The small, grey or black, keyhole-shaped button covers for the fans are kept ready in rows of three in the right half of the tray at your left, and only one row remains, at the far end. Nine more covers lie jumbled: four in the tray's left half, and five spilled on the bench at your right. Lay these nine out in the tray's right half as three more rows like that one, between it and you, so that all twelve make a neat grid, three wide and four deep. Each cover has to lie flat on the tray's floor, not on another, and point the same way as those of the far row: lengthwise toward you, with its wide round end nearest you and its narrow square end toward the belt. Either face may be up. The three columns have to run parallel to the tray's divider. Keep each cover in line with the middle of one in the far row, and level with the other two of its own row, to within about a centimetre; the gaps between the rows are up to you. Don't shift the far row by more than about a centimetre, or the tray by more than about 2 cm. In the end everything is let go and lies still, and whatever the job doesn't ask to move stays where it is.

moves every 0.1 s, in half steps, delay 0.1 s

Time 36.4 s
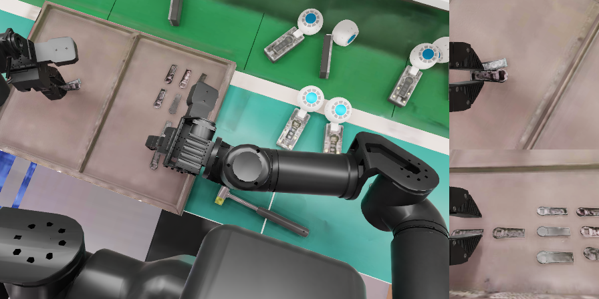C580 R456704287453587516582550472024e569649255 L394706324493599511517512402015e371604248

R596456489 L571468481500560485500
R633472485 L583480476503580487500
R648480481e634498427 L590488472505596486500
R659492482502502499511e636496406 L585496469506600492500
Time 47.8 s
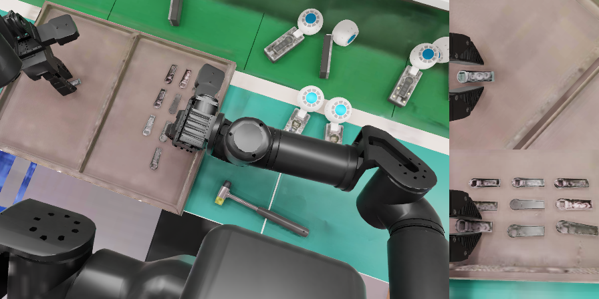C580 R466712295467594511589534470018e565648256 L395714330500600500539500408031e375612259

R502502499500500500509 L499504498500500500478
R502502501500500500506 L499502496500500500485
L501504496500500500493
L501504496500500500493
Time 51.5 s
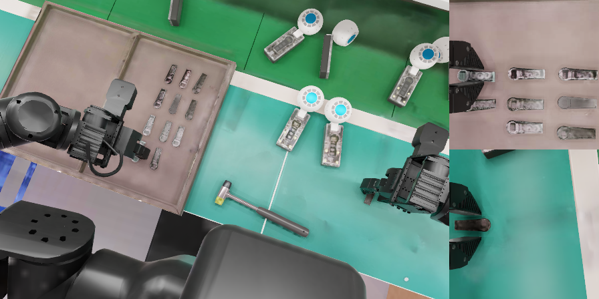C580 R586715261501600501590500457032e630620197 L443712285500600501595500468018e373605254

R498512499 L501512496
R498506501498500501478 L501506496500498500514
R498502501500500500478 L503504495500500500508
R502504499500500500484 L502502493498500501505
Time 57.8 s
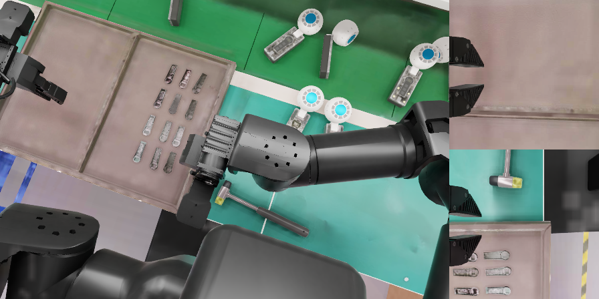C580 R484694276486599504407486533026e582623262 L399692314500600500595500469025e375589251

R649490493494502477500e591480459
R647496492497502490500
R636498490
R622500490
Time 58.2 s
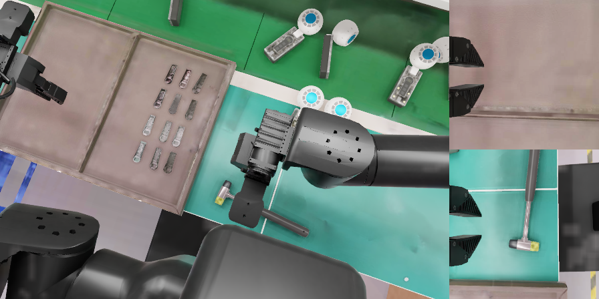C580 R513692273500600500405500532026e599618254 L399692314500600500595500469025e375589251

R583500494
R555500498
R527500499
R511500501
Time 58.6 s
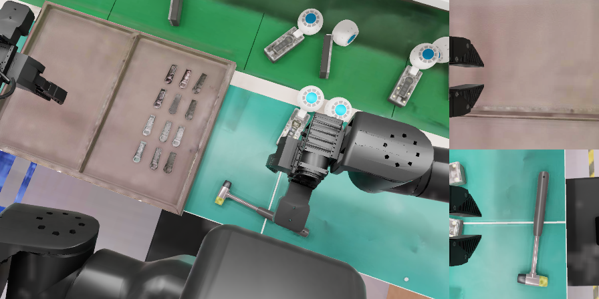C580 R529692272500600500406500533026e612615244 L399692314500600500595500469025e375589251

hold
hold
hold
hold
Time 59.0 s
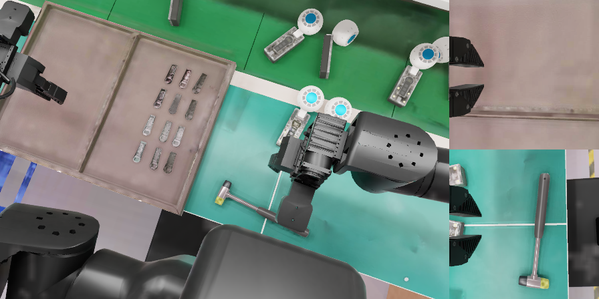C580 R530692272500600500406500533026e612615243 L399692314500600500595500469025e375589251

hold
hold
hold
hold
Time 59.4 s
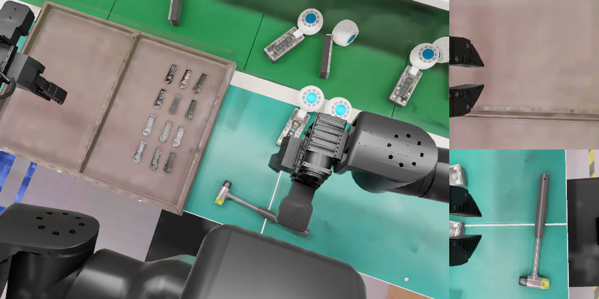C580 R530692272500600500406500533026e613615243 L399692314500600500595500469025e375589251

hold
hold
hold
hold
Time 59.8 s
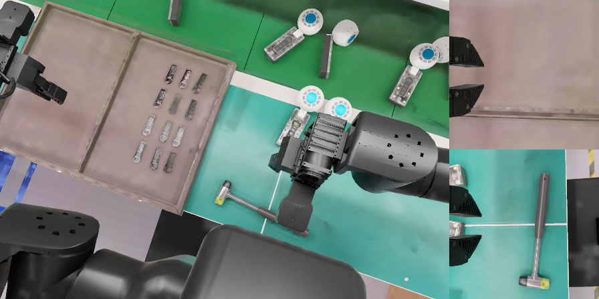C580 R530692272500600500406500533026e613615243 L399692314500600500595500469025e375589251

done
